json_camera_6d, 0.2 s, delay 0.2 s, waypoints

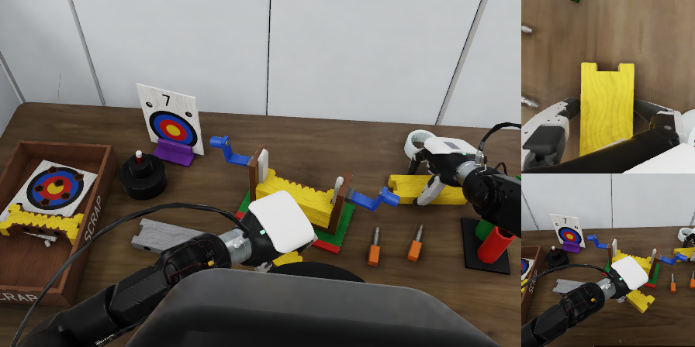R 317 25 978, -35 56 75, 0 -80 60, 55, tips -5 102 187, -5 176 181, -14 122 115, -33 124 111, -52 128 109. L 41 139 796, 13 51 85, 85 -50 17, 46, tips 10 109 183, 8 173 178, 17 123 114, 36 124 110, 55 128 108. Camera 815, 0 -61 -79
{"right": {"position": [0.317, 0.025, 0.978], "rotation": [-0.936, -0.208, -0.285, -0.005, -0.800, 0.600], "gripper": 0.055, "thumb": [-0.005, 0.102, 0.187], "index": [-0.005, 0.176, 0.181], "middle": [-0.014, 0.122, 0.115], "ring": [-0.033, 0.124, 0.111], "little": [-0.052, 0.128, 0.109]}, "left": {"position": [0.041, 0.139, 0.796], "rotation": [-0.510, -0.698, 0.502, 0.850, -0.499, 0.170], "gripper": 0.046, "thumb": [0.010, 0.109, 0.183], "index": [0.008, 0.173, 0.178], "middle": [0.017, 0.123, 0.114], "ring": [0.036, 0.124, 0.110], "little": [0.055, 0.128, 0.108]}}

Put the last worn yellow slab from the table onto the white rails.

{"right": {"position": [0.317, 0.025, 0.978], "rotation": [-0.936, -0.208, -0.285, -0.005, -0.800, 0.600], "gripper": 0.038, "thumb": [-0.005, 0.102, 0.187], "index": [-0.005, 0.176, 0.181], "middle": [-0.014, 0.122, 0.115], "ring": [-0.033, 0.124, 0.111], "little": [-0.052, 0.128, 0.109]}, "left": {"position": [0.065, 0.027, 0.793], "rotation": [-0.696, -0.575, 0.430, 0.705, -0.660, 0.259], "gripper": 0.025, "thumb": [0.010, 0.108, 0.183], "index": [0.008, 0.174, 0.178], "middle": [0.017, 0.123, 0.114], "ring": [0.036, 0.124, 0.110], "little": [0.055, 0.128, 0.108]}}
